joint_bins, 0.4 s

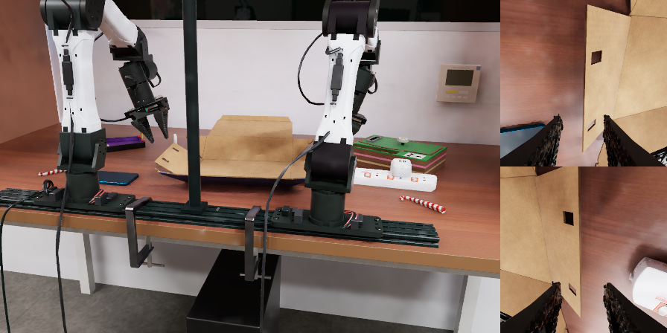R joints -8 108 81 -68 -18 -16, 331 -245 89, -4 33 -94, 10 -94 -33, 35. L joints 1 93 63 -58 20 -4, 285 203 91, 4 -34 -94, 10 -94 34, 34. Camera -749 -257 367, 93 19 -31, 20 -98 1

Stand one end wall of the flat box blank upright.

133 129 112 147 128 133 98 123 132 113 149 128 122 100
